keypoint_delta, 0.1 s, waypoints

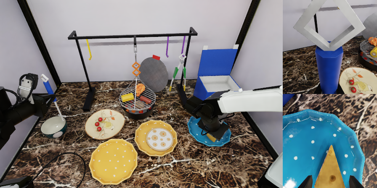R 318 595 439, 44 84 30, 63 -5 -78, 53. L -364 408 474, 33 24 91, 94 0 -34, 18. Camera 659, -1 65 76, 100 2 0

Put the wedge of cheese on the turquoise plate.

R499485502498499503497503502 L501500500492500503505500498
